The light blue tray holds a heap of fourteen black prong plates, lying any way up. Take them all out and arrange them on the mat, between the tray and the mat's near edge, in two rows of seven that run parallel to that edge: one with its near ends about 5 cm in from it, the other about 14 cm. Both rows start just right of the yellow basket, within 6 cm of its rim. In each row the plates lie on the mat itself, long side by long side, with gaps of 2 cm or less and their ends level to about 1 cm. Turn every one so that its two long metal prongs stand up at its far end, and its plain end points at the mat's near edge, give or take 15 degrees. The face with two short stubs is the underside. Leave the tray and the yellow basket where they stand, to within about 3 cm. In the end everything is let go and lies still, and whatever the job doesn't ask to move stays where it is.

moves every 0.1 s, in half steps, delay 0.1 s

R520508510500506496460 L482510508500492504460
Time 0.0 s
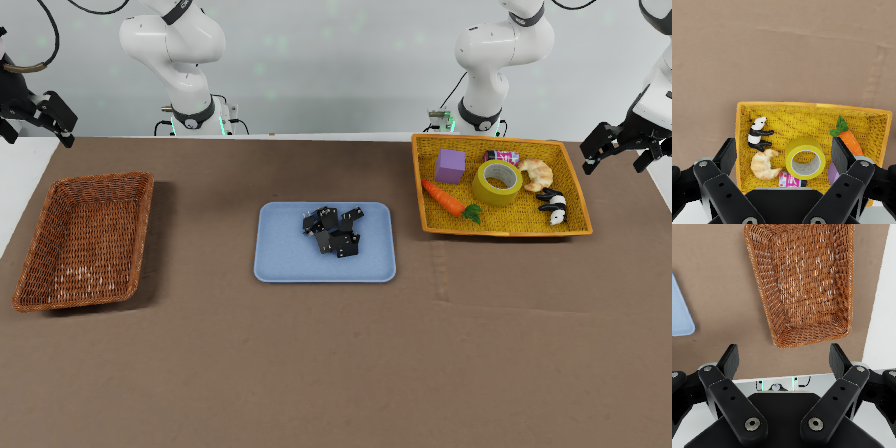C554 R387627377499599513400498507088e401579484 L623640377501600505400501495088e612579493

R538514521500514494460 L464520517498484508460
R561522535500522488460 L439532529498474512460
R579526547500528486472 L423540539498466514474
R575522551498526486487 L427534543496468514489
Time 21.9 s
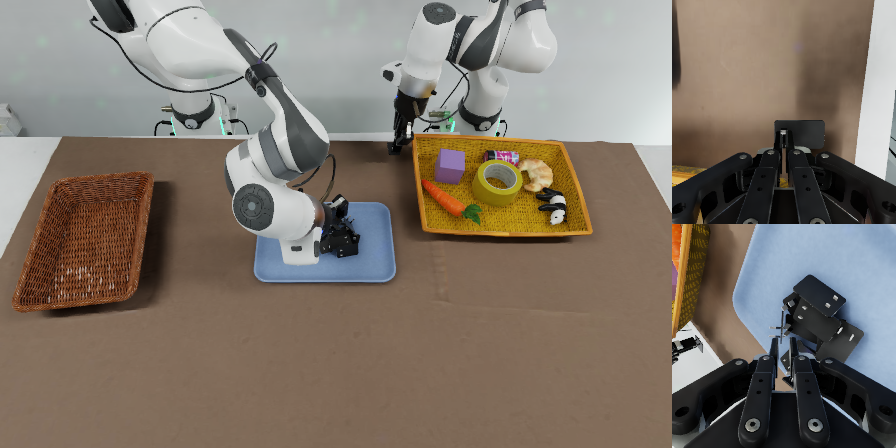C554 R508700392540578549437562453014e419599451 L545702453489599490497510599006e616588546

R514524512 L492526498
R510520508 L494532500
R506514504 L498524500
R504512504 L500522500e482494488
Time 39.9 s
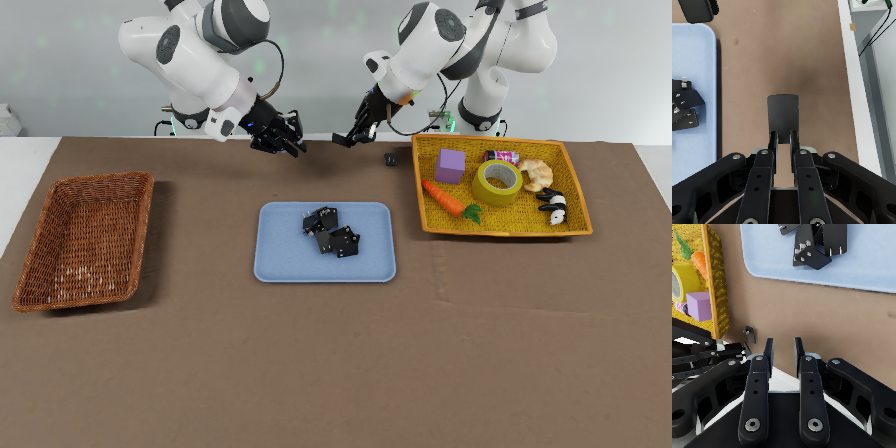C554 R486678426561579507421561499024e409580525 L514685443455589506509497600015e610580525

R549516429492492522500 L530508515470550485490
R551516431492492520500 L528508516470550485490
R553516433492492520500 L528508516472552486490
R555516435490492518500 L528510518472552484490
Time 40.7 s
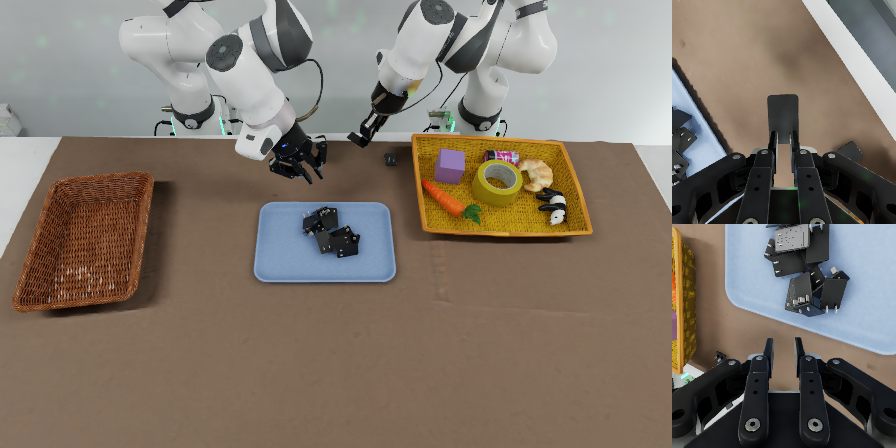C554 R495684411540592505410540481024e415578503 L524689447471596501556516581015e613581530

R563522441492492514500 L522512516478554484490
R565524441492492514500 L520514514480556484490
R565528445492492514500 L520514514480556484490
R565530449492492512500 L518516514482556482490
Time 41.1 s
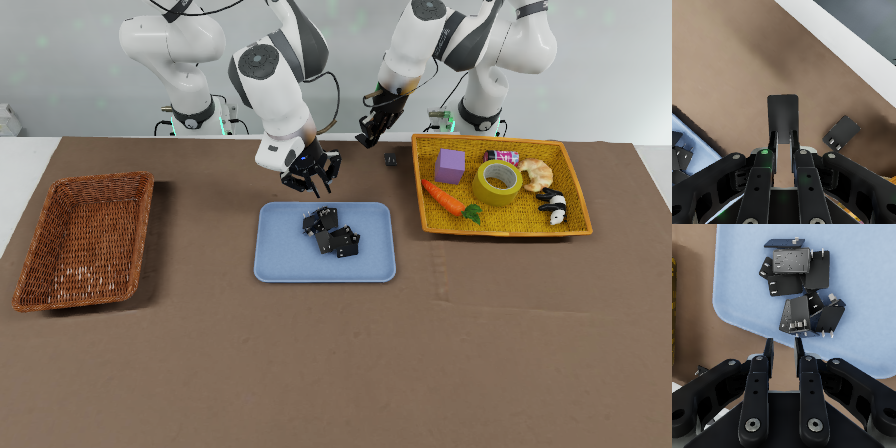C554 R499688404529596504408529474024e416579491 L528692449480598498577517562015e614581532

R567532453494492510500 L516516514482556482490
R567532457494492510500 L514518514484556482490
R563530469496494506500 L510520512486556482490
R558530479496496504500 L508522510486558482490
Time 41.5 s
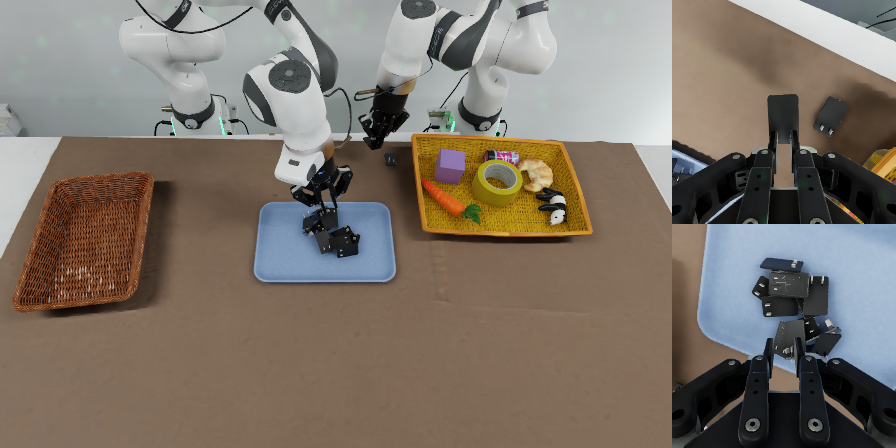C554 R503694398519598502408519467024e417582479 L531696450488599495591512539015e614582532

R550528485496498504500 L504524508488558482490
R544528487496498504500 L498528508490558482490
R540516491 L492534506494548484490
R538506493 L484540504498540488490
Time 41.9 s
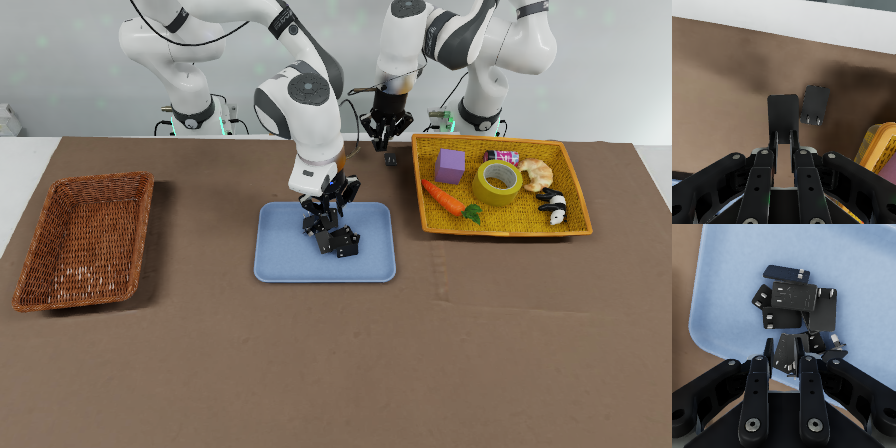C554 R505699397515599502408515463024e418585472 L535699451497600491599504513015e614582532

R534498493 L478534502500528492490
R532494493496504496500 L474526498500518498490
R530494493496504496500 L474518496500512500490
R528496494 L474512496500510502490
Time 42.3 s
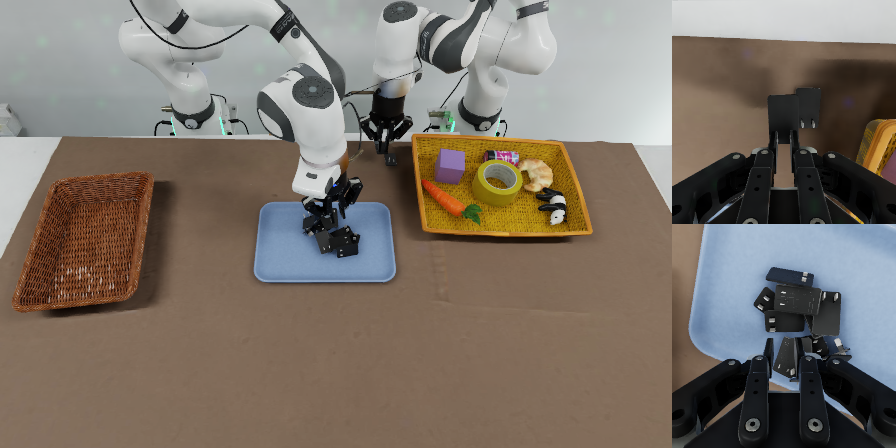C554 R506700397515599502408514463024e419586471 L536702452501600490600499504015e613581530

R522514494 L474508496500510502490
R516532496 L474508496500510502490
R510542496 L476520498502508502490
R508544498 L480528500
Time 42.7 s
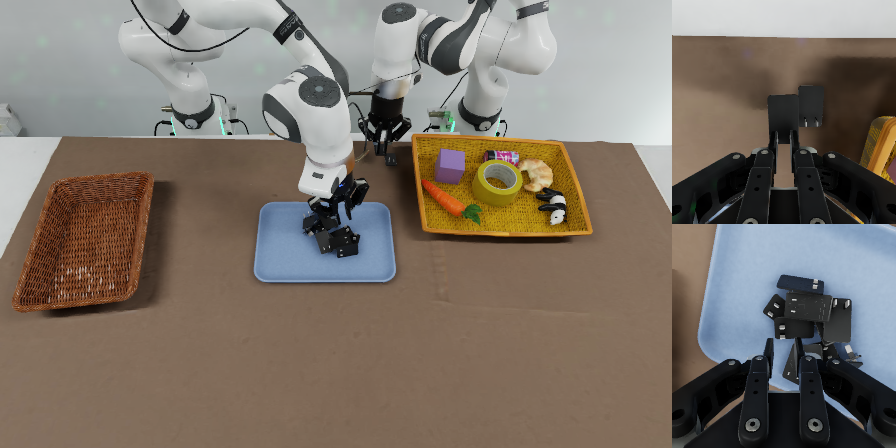C554 R510701396516599500408515464024e419587469 L535703452501599490600499501015e612581529

R506538498 L486530500
R504522500 L490522500
R502516500 L494516500
R502512500 L496514498
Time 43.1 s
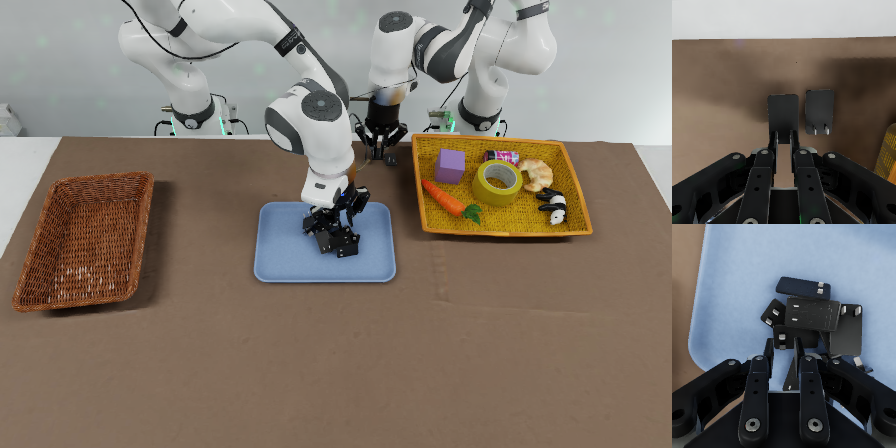C554 R511707396516599501408516464024e420589465 L533707452500600491600500499015e610579524

R502512498 L496514498
R502516500 L498518498
R502518500 L500520498
R502514500 L502516498
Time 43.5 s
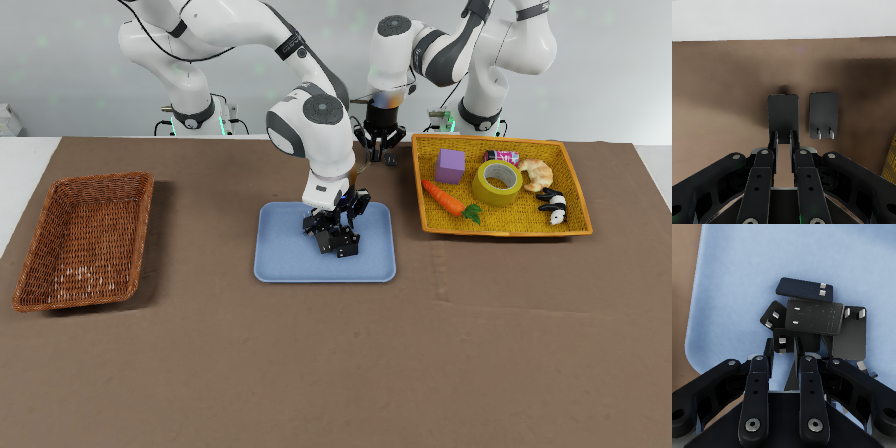C554 R512709396516599500408515464024e421590464 L532709452499600491600500498015e609579522

R500508500 L504510496
L504506496
L504502494
L504502494
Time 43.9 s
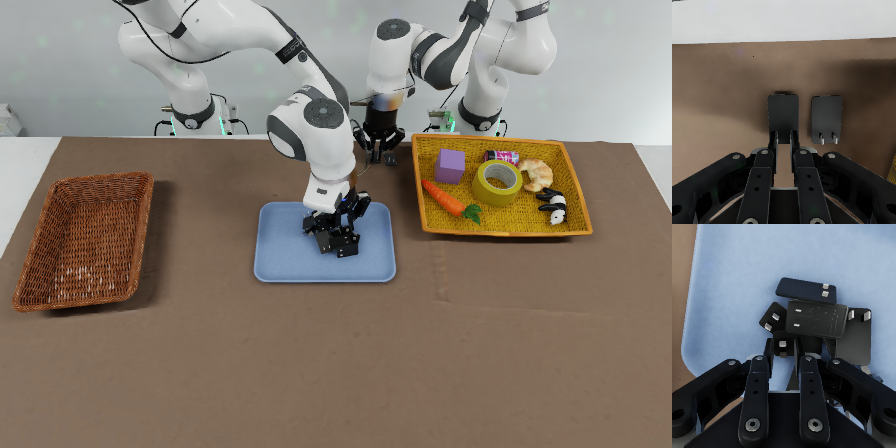C554 R512711396516599501408516464024e421591463 L532711453499600492600500497015e608579520

L504502494
L504502496
R496498500 L504502496
R496498500
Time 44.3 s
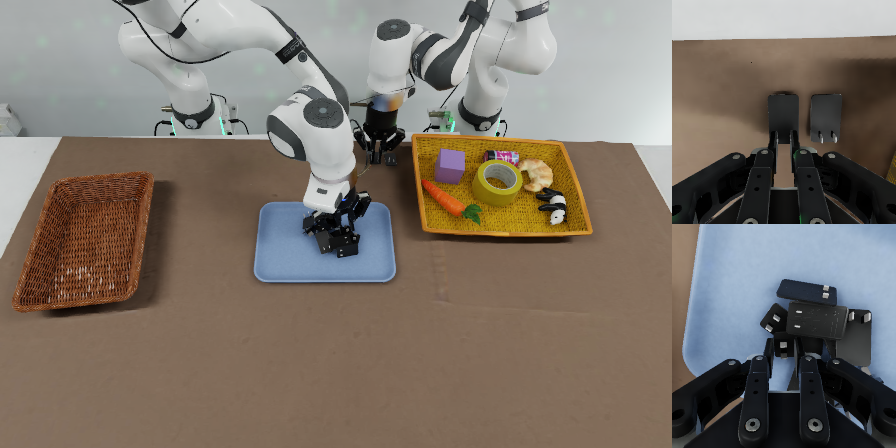C554 R512711396517599500408516464024e421591463 L532711452500600491600500498015e608579520

R496498500
R496498502
R496498502
R496498502
R496498502
R496498502500500502476 L500498500500500500514
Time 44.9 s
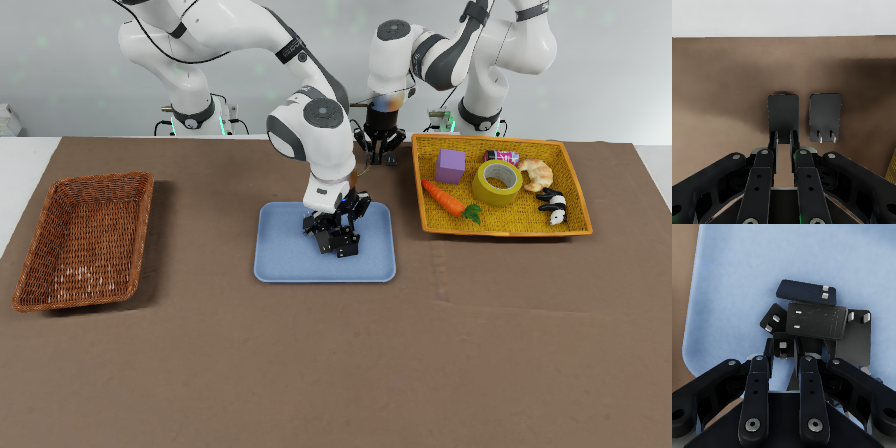C554 R512711396517599500408516464024e421591463 L533711452500600491600500499015e607579520

R496498502500500502476 L500498500500500500513
R496498502500500502477 L500498500500500500513
R496498502500500502492 L500498500500500500505
R496498502500500500495
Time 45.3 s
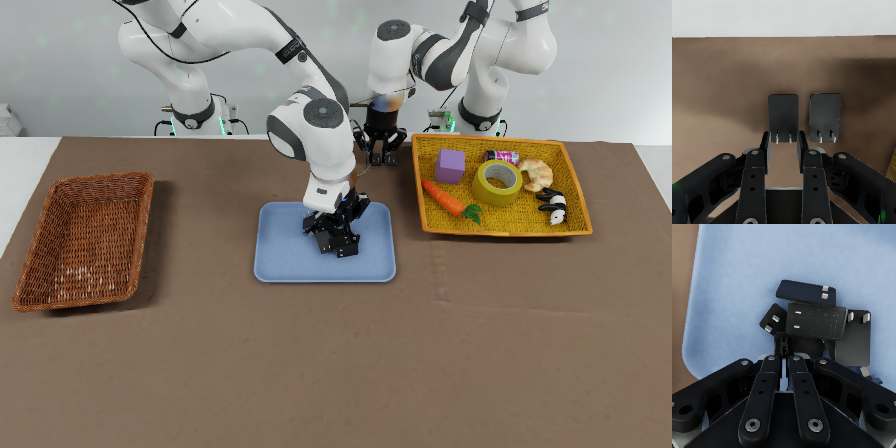C554 R512711396517599500408516464006e421591463 L533711452500600491600500499028e607579520

R496498502500500500495
R498498502500500500495
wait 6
R498478500 L500484502
R496454500 L500468502
R494434502504504500495 L500454502500498500500
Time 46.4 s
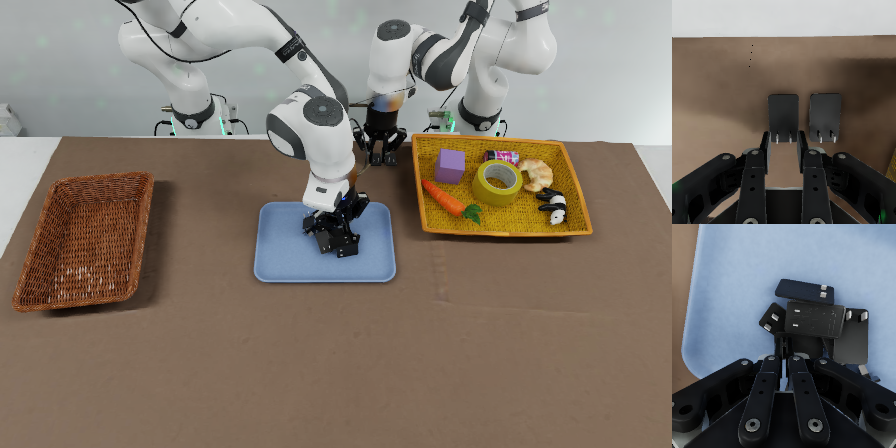C554 R512710395516599499408515464006e421590464 L532711452500600491600500499028e608579521

R494422506506506498495 L502442504500496500500
R490422516512518494495 L502436506500492502500
R484430522518528490495 L502434508500490504500
R473446532522536488495 L504438506502480506500
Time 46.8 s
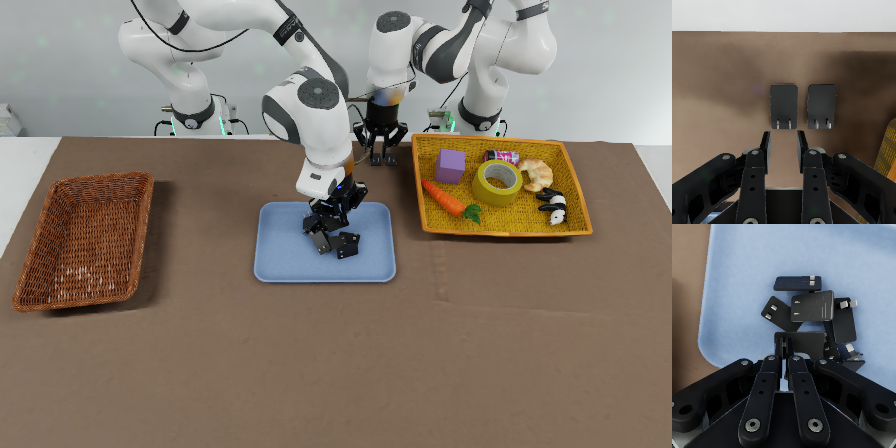C554 R510700396517599500406517471006e419586470 L533705450501600490600499501028e610579524

R461460541526540486495 L506440504504472510500
R455474551526544488495 L508444498506468512500
R451480555526546490495 L510446492506466512500
R451484557526546490495 L514450486506464512500
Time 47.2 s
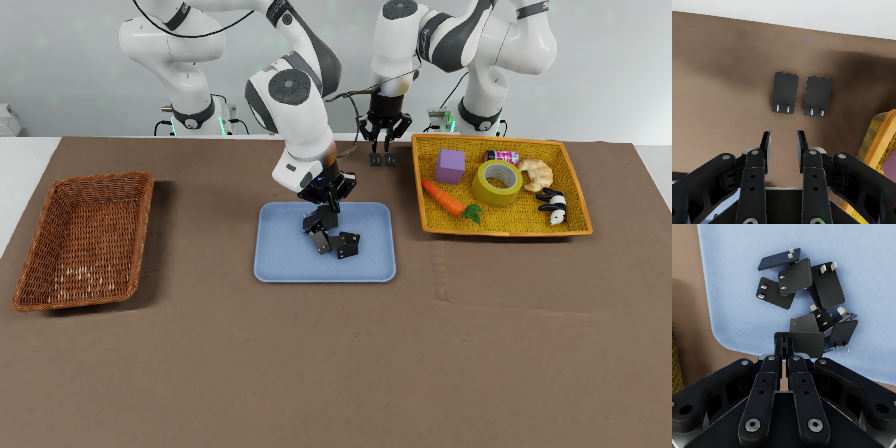C554 R505694400524597508403524491006e417583477 L533699449499600490599502512028e612580528

R451484559528546492495 L514452480506464512500
R449486557528544492495 L516458476508464512500
R449486555530544493495 L516460472508464512500
R451488555530544493495 L519464470508464512500
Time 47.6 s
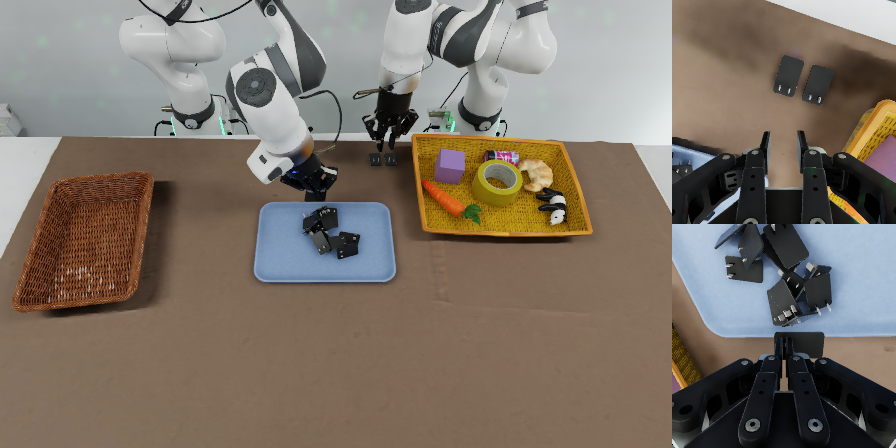C554 R497693408530594515405527518006e416580486 L536693445497600491595506530028e614581531

R451488553530544495495 L517466470508464512500
R453490553530544495495 L516468472510464512500
R455488553532542495495 L516468472510464512500
R457488553532542495495 L515468470510464512500
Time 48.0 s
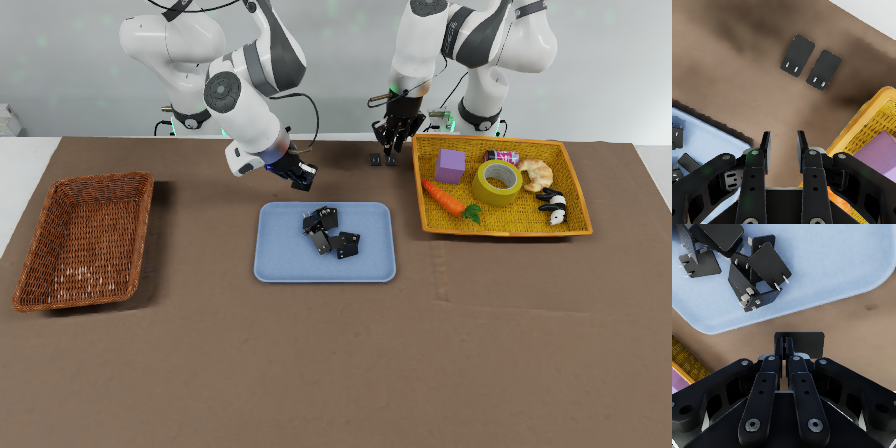C554 R487694416537590523415523547006e414578495 L540689438494599492587509549028e613581531

R457488553532542495495 L515470470510464512500
R459488551534542497495 L515472470510464512500
R459488553534540497495 L513474468510464512500
R461486551536540497495 L511476468512464512500
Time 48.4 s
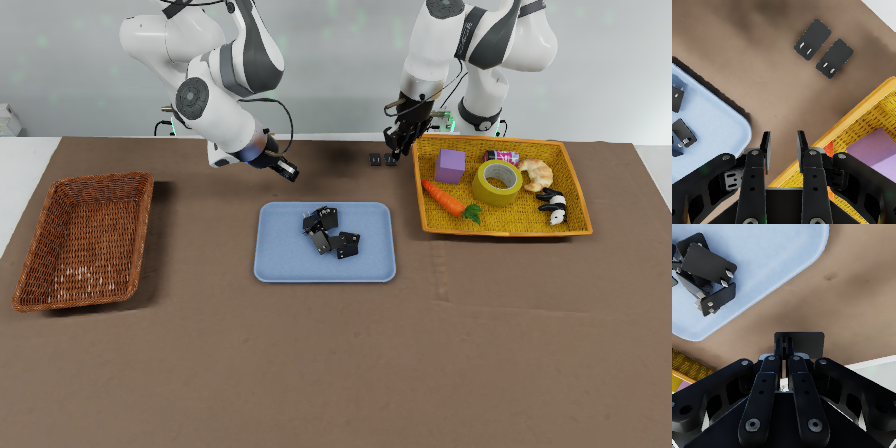C554 R479694424542586530427512568006e414578501 L544686431491599493576511564028e612581531

R461486551536540497495 L511476466512464512500
R461486549536538497495 L509478466514466512500
R465486545534536499495 L505480466514468512500
R479484532524526496495 L498488476512476510500
